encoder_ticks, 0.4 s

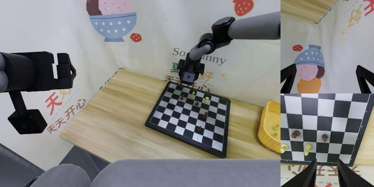R joints 45 162 64 -94 25 -38 -59, 534 -146 134, 1 0 -100, 36 93 0, 31. L joints 52 70 126 -141 6 -67 -68, 322 263 343, 78 0 -62, -4 100 -4, 89. Torso joints 560. Base. Camera 61 60 542, 70 0 -71, 0 -100 0
2563,3888,2771,975,2338,1621,1378,31,2644,2847,3486,443,2113,1290,1272,89,560,0,0,2048

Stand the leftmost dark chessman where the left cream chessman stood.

2565,3886,2770,975,2338,1620,1373,32,2644,2847,3486,443,2113,1290,1272,89,560,0,0,2048
